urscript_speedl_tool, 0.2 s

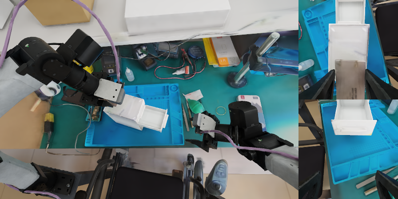R 104 577 116, -80 56 22, 27 1 96, 76. L -168 458 202, 34 94 -3, -27 7 -96, 42. Camera 698, -8 92 39, 100 9 0

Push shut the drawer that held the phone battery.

speedl(in_tool([0.057, 0.005, 0.110, -0.01, -0.31, 0.00]), a=5) # right
rq_move(40) # right
speedl(in_tool([-0.131, -0.006, -0.034, 0.02, -0.10, 0.00]), a=5) # left
rq_move(166) # left
